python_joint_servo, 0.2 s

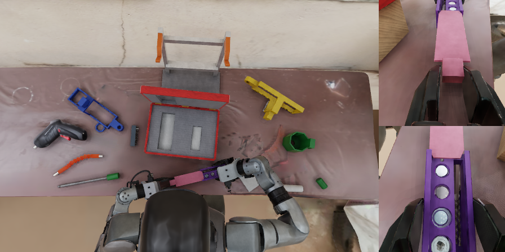R joints -10 -59 23 -13 5 -10 68, 136 -116 29, -17 68 -71, 96 27 3, 44. L joints 28 28 -6 -18 1 -18 -59, 90 48 25, 25 -90 -36, -96 -26 -1, 20. Camera 158 2 860, 17 -1 -98, 4 -100 2
right.servo_j([-0.172, -1.025, 0.409, -0.221, 0.091, -0.183, 1.192])
right.gripper.move(0.044)
left.servo_j([0.490, 0.493, -0.108, -0.312, 0.011, -0.322, -1.027])
left.gripper.move(0.020)

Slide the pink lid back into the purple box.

right.gripper.move(0.000)
left.servo_j([0.476, 0.478, -0.131, -0.334, 0.036, -0.286, -1.013])
left.gripper.move(0.000)
